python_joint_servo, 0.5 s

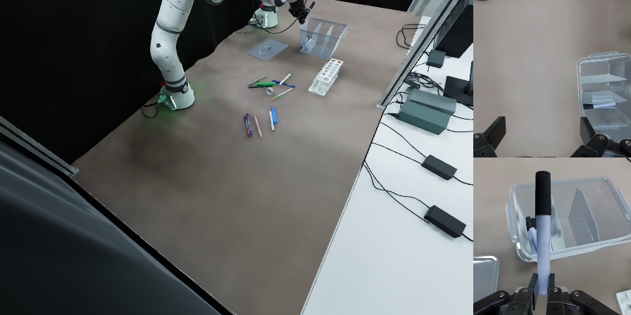R joints 43 35 22 -90 -18 154 -10, 384 201 236, 20 48 -85, 97 -21 11, 15. L joints 5 -1 -9 -90 4 88 1, 550 524 478, -1 7 -100, -7 -99 -7, 88. Camera 854 -1146 862, -34 44 -83, 83 55 -6
right.servo_j([0.751, 0.612, 0.384, -1.573, -0.309, 2.683, -0.169])
right.gripper.move(0.015)
left.servo_j([0.089, -0.015, -0.150, -1.564, 0.073, 1.543, 0.020])
left.gripper.move(0.088)

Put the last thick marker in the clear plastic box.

right.servo_j([0.934, 1.022, 0.325, -0.974, -0.375, 2.507, -0.287])
right.gripper.move(0.000)
